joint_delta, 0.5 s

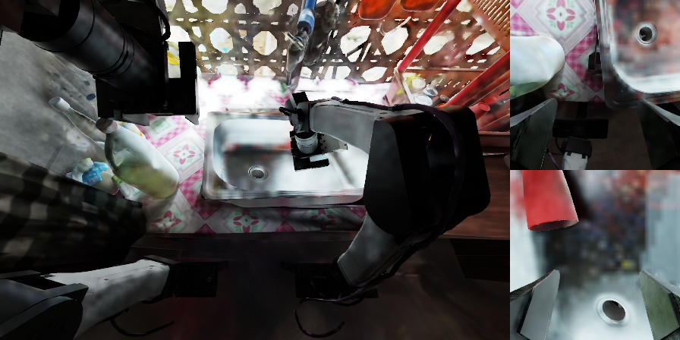R joints 13 113 74 -47 21 100, 371 -149 11, 16 -34 -93, -99 -7 -14, 86. L joints -13 86 112 -87 -7 -13, 278 159 310, 48 1 -88, 3 -100 0, 87. Camera 56 7 558, 43 0 -90, 1 -100 1

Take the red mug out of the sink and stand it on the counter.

R335569558520239343501
